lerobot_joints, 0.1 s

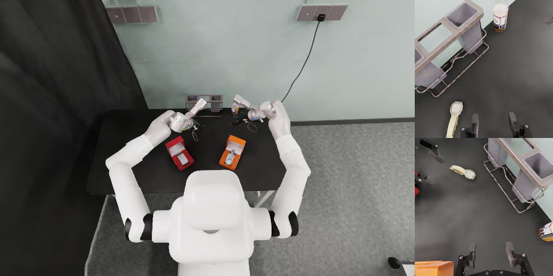R joints 68 32 -58 -52 22 30 62, 618 -165 166, 31 59 -75, 89 -46 0, 48. L joints -78 29 86 -75 -79 49 5, 597 41 160, 48 -39 -79, -68 -73 -5, 48. Camera -111 23 1227, 50 -2 -87, -3 -100 1
{"right_j1.pos": 67.9, "right_j2.pos": 32.2, "right_j3.pos": -58.0, "right_j4.pos": -51.5, "right_j5.pos": 21.6, "right_j6.pos": 29.6, "right_j7.pos": 61.5, "right_grip.pos": 69, "left_j1.pos": -77.7, "left_j2.pos": 29.3, "left_j3.pos": 85.7, "left_j4.pos": -75.1, "left_j5.pos": -78.7, "left_j6.pos": 48.8, "left_j7.pos": 5.3, "left_grip.pos": 69}

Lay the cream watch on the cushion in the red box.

{"right_j1.pos": 67.9, "right_j2.pos": 32.2, "right_j3.pos": -58.0, "right_j4.pos": -51.5, "right_j5.pos": 21.6, "right_j6.pos": 29.6, "right_j7.pos": 61.5, "right_grip.pos": 70, "left_j1.pos": -79.8, "left_j2.pos": 30.2, "left_j3.pos": 88.1, "left_j4.pos": -71.5, "left_j5.pos": -74.3, "left_j6.pos": 46.5, "left_j7.pos": -2.3, "left_grip.pos": 70}
